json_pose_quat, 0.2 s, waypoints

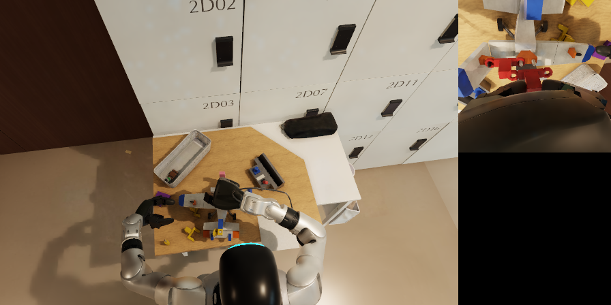R 303 47 185, 33 15 -93, 1 99 16, 17, tips -28 71 129, -27 95 124, -56 43 54. L 297 223 86, -2 -99 -15, 87 6 -49, 73, tips 11 41 131, 9 124 134, 43 42 58. Camera -32 39 1115, 47 -3 -88, -7 -100 0
{"right": {"position": [0.303, 0.047, 0.185], "rotation": [0.168, 0.018, 0.983, 0.078], "gripper": 0.017, "thumb": [-0.028, 0.071, 0.129], "index": [-0.027, 0.095, 0.124], "middle": [-0.056, 0.043, 0.054]}, "left": {"position": [0.297, 0.223, 0.086], "rotation": [0.323, 0.384, 0.652, -0.568], "gripper": 0.073, "thumb": [0.011, 0.041, 0.131], "index": [0.009, 0.124, 0.134], "middle": [0.043, 0.042, 0.058]}}

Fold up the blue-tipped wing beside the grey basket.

{"right": {"position": [0.306, 0.055, 0.182], "rotation": [0.171, 0.023, 0.982, 0.075], "gripper": 0.000}, "left": {"rotation": [0.322, 0.383, 0.653, -0.569], "gripper": 0.079, "thumb": [0.011, 0.042, 0.131], "index": [0.009, 0.123, 0.134]}}
